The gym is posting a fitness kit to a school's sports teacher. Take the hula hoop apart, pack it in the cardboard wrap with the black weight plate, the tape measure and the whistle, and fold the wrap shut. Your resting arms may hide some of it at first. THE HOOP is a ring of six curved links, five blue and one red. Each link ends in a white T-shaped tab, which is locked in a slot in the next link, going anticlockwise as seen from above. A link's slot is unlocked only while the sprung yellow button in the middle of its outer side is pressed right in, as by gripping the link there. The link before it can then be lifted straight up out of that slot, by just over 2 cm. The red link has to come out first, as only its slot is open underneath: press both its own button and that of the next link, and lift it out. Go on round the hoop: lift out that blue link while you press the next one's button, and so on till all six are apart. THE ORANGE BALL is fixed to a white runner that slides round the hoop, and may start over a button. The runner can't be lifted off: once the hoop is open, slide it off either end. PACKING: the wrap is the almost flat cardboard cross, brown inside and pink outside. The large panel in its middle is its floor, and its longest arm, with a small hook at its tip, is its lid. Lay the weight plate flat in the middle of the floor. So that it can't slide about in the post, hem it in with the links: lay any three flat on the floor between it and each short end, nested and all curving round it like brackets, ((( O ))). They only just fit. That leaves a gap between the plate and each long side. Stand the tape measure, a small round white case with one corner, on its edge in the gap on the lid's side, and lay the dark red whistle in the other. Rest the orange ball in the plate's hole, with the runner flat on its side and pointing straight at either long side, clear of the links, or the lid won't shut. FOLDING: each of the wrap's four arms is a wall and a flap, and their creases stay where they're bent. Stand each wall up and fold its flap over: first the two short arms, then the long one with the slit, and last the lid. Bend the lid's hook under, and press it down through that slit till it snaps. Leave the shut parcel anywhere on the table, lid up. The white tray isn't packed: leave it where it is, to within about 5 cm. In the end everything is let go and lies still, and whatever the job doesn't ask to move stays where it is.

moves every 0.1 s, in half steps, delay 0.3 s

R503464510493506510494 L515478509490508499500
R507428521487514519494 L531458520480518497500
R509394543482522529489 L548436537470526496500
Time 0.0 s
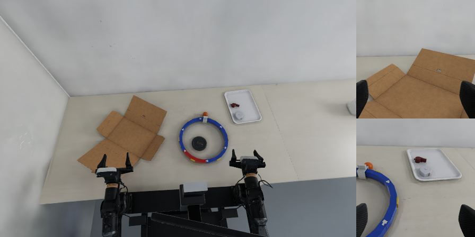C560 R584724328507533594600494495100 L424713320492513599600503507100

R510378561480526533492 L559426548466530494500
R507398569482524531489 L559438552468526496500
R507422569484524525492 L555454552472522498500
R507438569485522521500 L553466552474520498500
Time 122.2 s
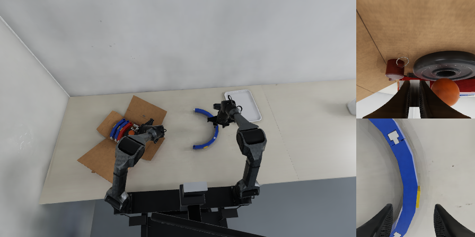C560 R563753376498600501600502497045 L437755375438569536453503412010

L494516494496502502523
L496510496496502502523
L498504498498502502516
hold
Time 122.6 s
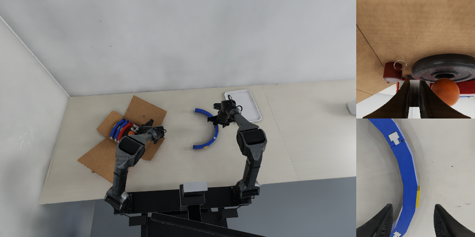C560 R563752376498600501600502497045 L437756375437569535453502412010

hold
hold
hold
hold
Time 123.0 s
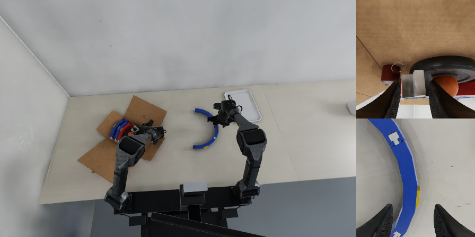C560 R563752376498600501600502497045 L436757374437569535452501412031

hold
L513490493
L523478488
L521460487
L517446489
L513444493
L510456497
L510460499
L508462501
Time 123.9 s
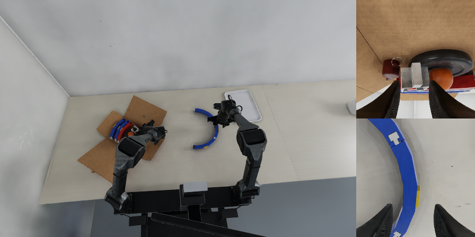C560 R563752376498600501600502497045 L438753373436569535451499413031

L508462501
L508464503
L508466503
L508466501
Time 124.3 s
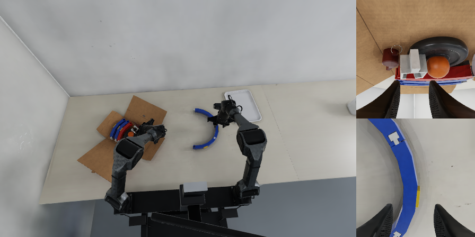C560 R563752376498600501600502497045 L438749372436569534451498413031

L508468501
L508472501
L510478501
L508482501
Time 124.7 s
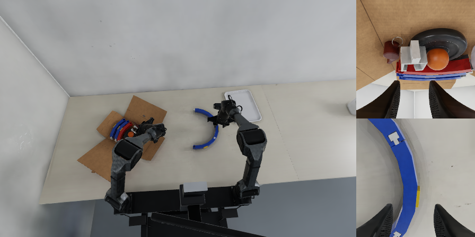C560 R563752376498600501600502497045 L438746372436569534451498413032

L510484503
L510484503
L508484503
L506486500
L504492500
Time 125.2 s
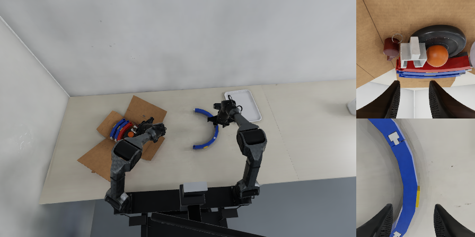C560 R563752376498600501600502497045 L438745372436569534451498413032

L502496500
hold
hold
hold
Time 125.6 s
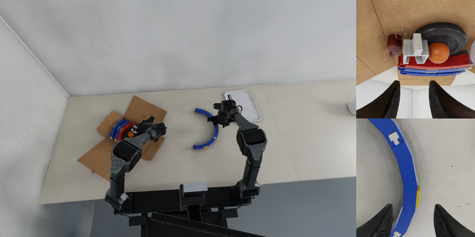C560 R563752376498600501600502497045 L439743372436569535452500412032

R496512500500506500500 L521510493503494488500
R490522501500512500500 L541518487506488476500
R490540499500512500500 L561524482508482464500
R494554498498508500500 L575526483511478457500
R498568496496504500500 L583520486511476453505
R500572496 L587514488511476451505
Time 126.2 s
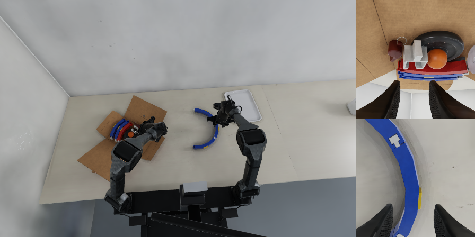C560 R562753377497600503600503493045 L442744371439572533456503410032

R502552496 L589506490511476451500
R500532496 L591502492511478453500
R500518496496502500460 L593498490511476453500
R500514496496502500460 L595496488509476453500
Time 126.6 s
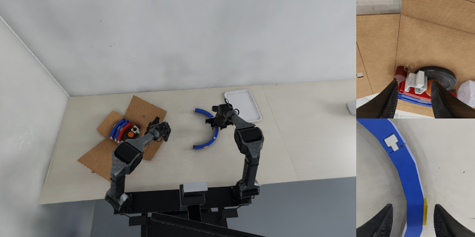C560 R561761377498600503600503491045 L454747368454584530471517406036

R500514494496500500470 L595500484507474452506
R500514494496500500483 L595502482505474452506
R500512494496500500483 L571502489504482464500
R500512494496500500483 L569506485500482468500
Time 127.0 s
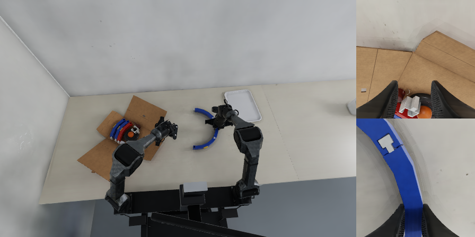C560 R561763377498600503600502491018 L468747365470591528489526404038

R500512496 L575512481496478466500
R500510496 L565510484496480470500
R494506496 L570518477494480470500
R488502495 L574524471492476469500
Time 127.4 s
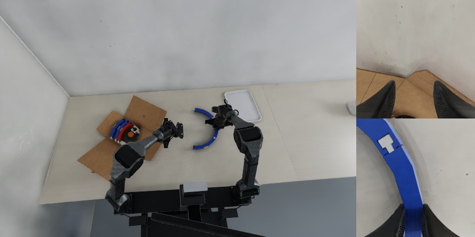C560 R561763377498600503600502491018 L479747361484595526505527404042

R486500495 L566526474492478473500
R464502494498498500490 L572524473490476471506
R440502492 L578520471490474469506
R442500492 L566518478492478473500
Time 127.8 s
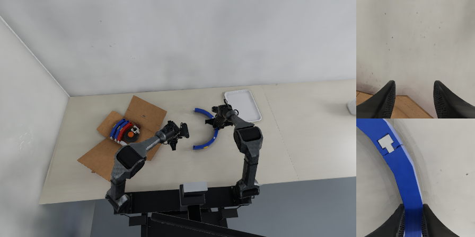C560 R561763377498600503599502490018 L490749356496598521519522404042

R435500489498494500490 L572512477490476471500
R431500489496494500490 L576508477490474469500
R441500490 L563506482492478473500
R443502490 L553504488493482479500
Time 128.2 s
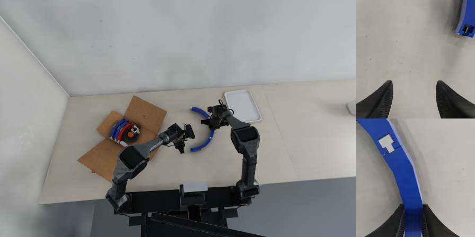C560 R555763377498600504600502491018 L499751351506598516532514406047

R449500490498498502490 L542504495495484484500
R451500491 L538504497497486486500
R457502489498496500490 L532504498497488486500
R462502491 L524504502499492490500
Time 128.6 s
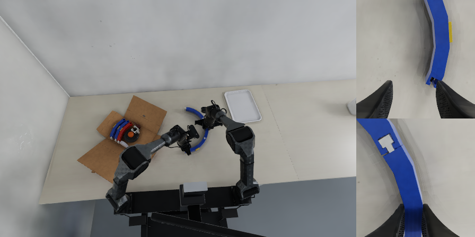C560 R544763376498600503600502494018 L509752347518598512543503410047

R468504492 L516506505500494494500
R472506492 L510506507500494496500
R476506492 L510508507500496496500
R477508490496498500490 L508508507
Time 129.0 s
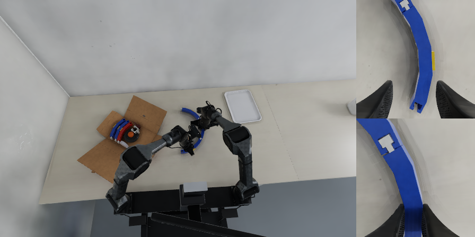C560 R539763376498600504600502495018 L512751345522597511547499412047

R477510488 L508508507
R479510489 L506506506
R485510489 L504504504
R489510489
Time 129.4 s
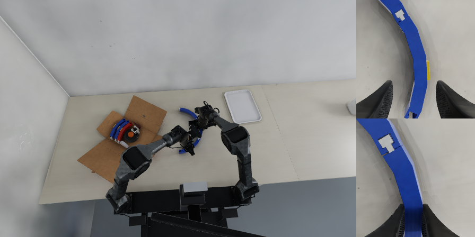C560 R536763376498600504600502495018 L513751345523597511548499412047

R491510489
R491510489
R491510489
R493510489
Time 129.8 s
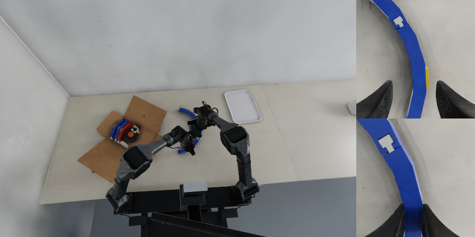C560 R534763376498600504600502496018 L514752346524596511548499413047

R493510489
R493510489
R493510489 L502512502
R493510489 L506522502
R493510489 L506538502500502500500
R493510489 L504548500
R493510489 L502554498
R493510489 L498558496
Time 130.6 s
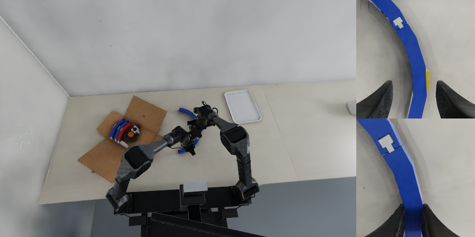C560 R534763376498600504600502496018 L515754346524596512549498413047

R493510489 L494542494
R493510489 L494524494
R493510489 L494510494500504502460
R493510489 L494506494500502502460
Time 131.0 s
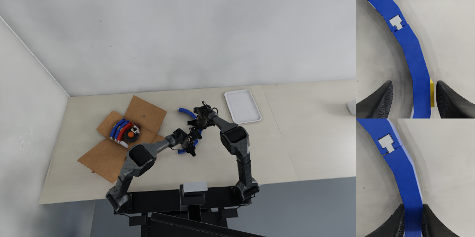C560 R534763376498600504600502496018 L516762347525596512549498413047

R493510489 L492506493500502502469
R493510489 L492506493500502504483
R493510489 L492506493500502504483
R493510489 L492506493500502504483
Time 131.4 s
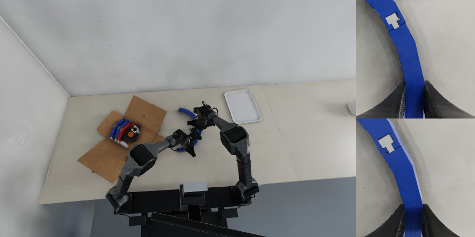C560 R534763376498600504600502496018 L516763347525596512549498413018

R493510489 L494492494
R493510489 L494480494
R493510489 L494468494
R495510490 L496456496
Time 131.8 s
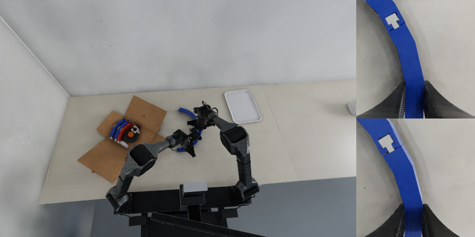C560 R534763376498600504600502496018 L516763347525596513549499413018

R497510490 L498444496
R499510490 L500438498
R499510492 L502450498
R499510492 L502464498
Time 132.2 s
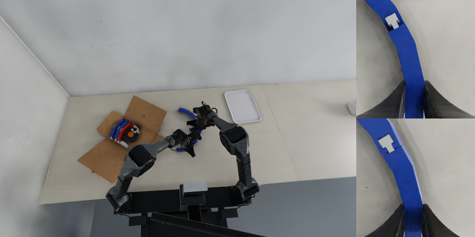C560 R533763376498600504600502495018 L515761347524596513549499413018

R499510492 L506474502
R501508492 L512474507
R501508492 L513474509504500494490
R499510492 L511474509504500494490
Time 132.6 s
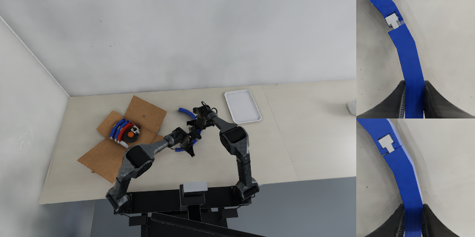C560 R533763376498600504600502495018 L513757345522597510548498412018

R499510492 L512478507
R501508492 L508486505
R501508492 L504494502
R501508492
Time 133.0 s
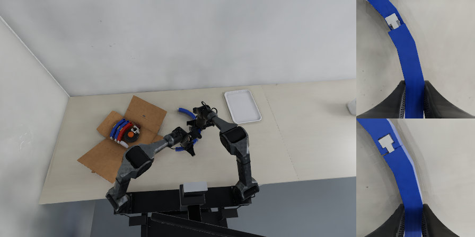C560 R533763376498600504600502495018 L514755346523597511548499412018

R501508492
R501508492
R501502492 L472494506496496504490
R501498492 L441488512494492506490
R501496492 L437488512494492506490
R498496494 L423490515492488505490
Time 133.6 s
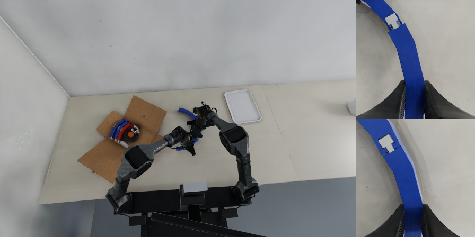C560 R533763376498600504600502495018 L515754346524596512548499412018

R498496494 L417490512492488505490
R500496494 L409488512490486505490
R500496494 L435494508492490503490
R497496484498504500490 L437494510496490502490
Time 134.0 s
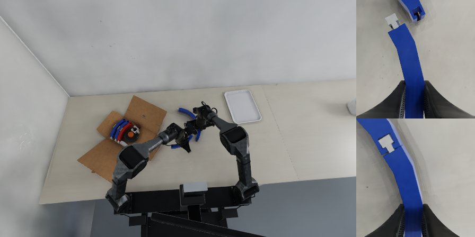C560 R533763376498600504600502495018 L506750349521597511553498415018

R496496476498514500490 L431494515498486500490
R496498466498522500490 L421490519498484498490
R498498472498518500490 L441496516498488498490
R498498470498522502490 L439502516500488498490
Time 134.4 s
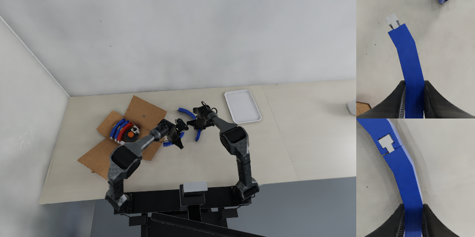C560 R533763375498600503600502495018 L495747352519598511558498419018

R496498466498528502490 L431506517500484498490
R493498457498536502490 L420506521502482496490
R494498466498528500490 L441506518502486496490
R492498467500528500490 L441510514502486498490
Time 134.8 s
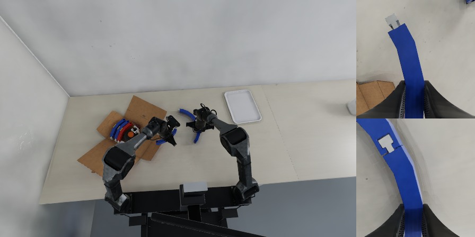C560 R532763371498600503599502486018 L484745355519597513564497423018

R490498465500530502490 L431516511500484498490
R489498461500534502490 L419518510500480498490
R492498471500526502490 L439516508500486500490
R490498471500526500490 L440516504500486500490
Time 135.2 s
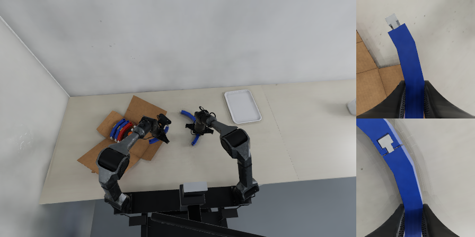C560 R531763367499600503596502473018 L474745357518597515570498429018

R486498469500530500490 L430516501500484500490
R483498463500536502490 L414520500498480500490
R488498473500526502490 L436516500498484498490
R486498473500528502490 L438512502500484498490
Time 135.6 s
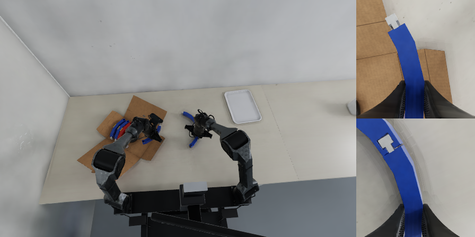C560 R529763362499600502591502458018 L462746359517597517577498436018

R480498469500532502490 L430508503504482498490
R478498466500534502490 L430506503504482498490
R471498462500540500490 L436516504504484498490
R465498459500546502490 L446528502504486498490
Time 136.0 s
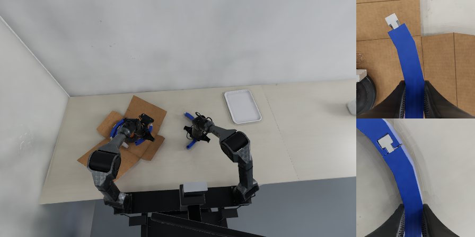C560 R526763358499600502584502445018 L451747359515597518583498444018

R459498459500552502490 L466544502504492498490
R457498461500554502490 L482556499
R460500467502548502490 L494568498
R464502473502544502490 L496574496
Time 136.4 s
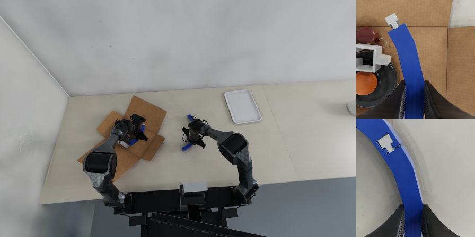C560 R521763352500600502570501429018 L441749360514597522587499451018

R479502487502528500490 L490564499
R490502495502516500490 L484552501
R496502500500508500490 L484534499
L488524495
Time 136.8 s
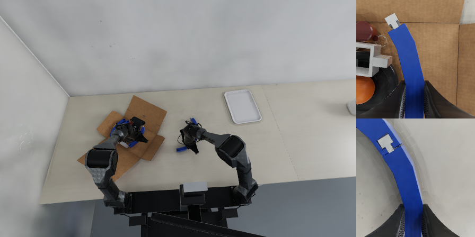C560 R515763347500600502553502415018 L440756360514596524587499451018

L493520491
L493518491
L497518490496498500514
L499518488496498500510
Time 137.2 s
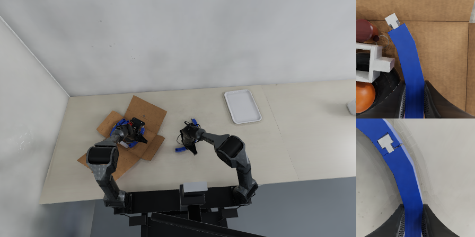C560 R514763347500600502548502412018 L439760361514596524587500451018

L501514490496498500507
L501512492
L499494492
L499478492
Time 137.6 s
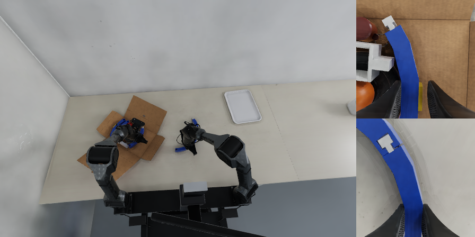C560 R514763347500600502547502412018 L439761361514596524587499451028

L499464492
L498458494
L496460496
L496472496
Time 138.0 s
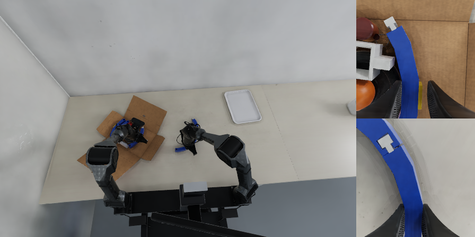C560 R514763347500600502547502412018 L439759361514596524588499452028

L496478496
L498480496
L498480496
L496480498
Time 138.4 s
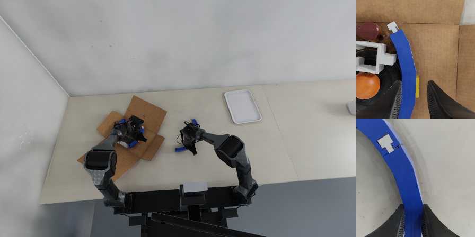C560 R514763347500600502547502412018 L439753360514596523587499452028

L496482498
L496482498
L496488498
L496492498
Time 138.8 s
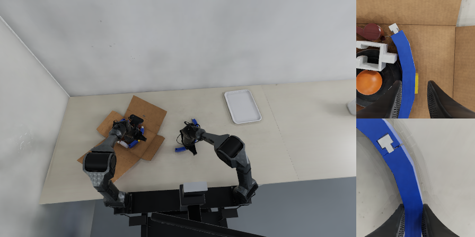C560 R514763347500600502547502412018 L439750360514596523588498452028

L498498498
hold
hold
L496498498
